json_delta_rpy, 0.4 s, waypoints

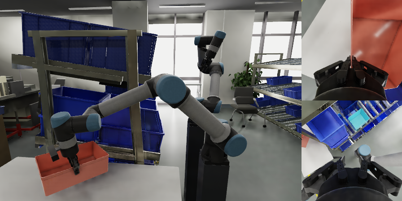R -5 -166 655, 35 -16 -92, -56 -83 -7, 50. L 724 554 204, -5 -18 -98, 69 -72 9, 4. Camera 304 1259 718, 8 -97 -22, -100 -8 0

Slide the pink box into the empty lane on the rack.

{"right": {"position": {"x": -0.2, "y": 0.1, "z": 0.2}, "rotation": {"roll": 0.0, "pitch": 0.1, "yaw": 0.0}}, "left": {"position": {"x": -128.6, "y": -55.9, "z": 141.4}, "rotation": {"roll": 1.2, "pitch": 1.0, "yaw": -32.0}, "grip": 0.01}}
